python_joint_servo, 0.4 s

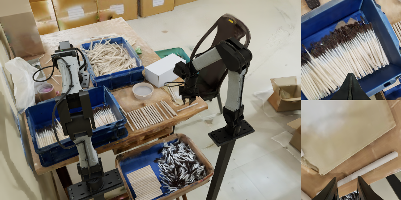R joints 17 98 51 -39 0 45, 273 -249 32, 6 1 -100, -47 -88 -4, 26. L joints -7 83 87 -72 7 17, 314 268 271, 37 -17 -91, -43 -90 0, 0. Camera -587 363 981, 68 -31 -67, -42 -91 0
right.servo_j([0.290, 1.717, 0.892, -0.680, 0.007, 0.781])
right.gripper.move(0.026)
left.servo_j([-0.125, 1.441, 1.520, -1.250, 0.128, 0.290])
left.gripper.move(0.000)

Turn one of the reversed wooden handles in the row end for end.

right.servo_j([0.293, 1.690, 0.875, -0.679, 0.011, -0.303])
